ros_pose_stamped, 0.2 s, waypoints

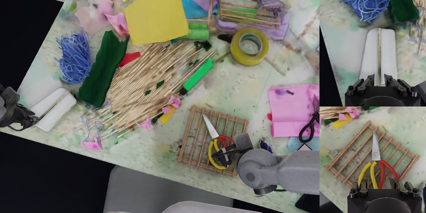R 319 -147 65, 26 15 -95, 52 -85 1, 52. L 338 483 56, 20 -14 -97, -56 -83 0, 25. Camera 102 34 1331, 25 4 -97, 15 -99 0
right_pose: {position: {x: 0.3186, y: -0.1468, z: 0.0653}, orientation: {x: -0.951, y: -0.270, z: -0.148, w: 0.037}}
right_gripper: {position: 0.0515}
left_pose: {position: {x: 0.3377, y: 0.4832, z: 0.0561}, orientation: {x: 0.948, y: -0.293, z: 0.119, w: 0.038}}
left_gripper: {position: 0.0249}

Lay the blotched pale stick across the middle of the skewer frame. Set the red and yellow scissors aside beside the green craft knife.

right_pose: {position: {x: 0.3207, y: -0.1425, z: 0.0466}, orientation: {x: -0.950, y: -0.272, z: -0.146, w: 0.037}}
left_pose: {position: {x: 0.3386, y: 0.4817, z: 0.0343}, orientation: {x: 0.949, y: -0.292, z: 0.115, w: 0.037}}
left_gripper: {position: 0.0237}
